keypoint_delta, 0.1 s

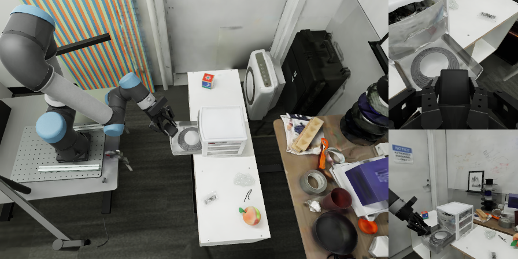R -123 1016 534, 54 75 -39, -58 0 -81, 43. Camera 1134, -1 89 46, 100 1 0

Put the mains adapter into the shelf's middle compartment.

R452513539459497434497497507
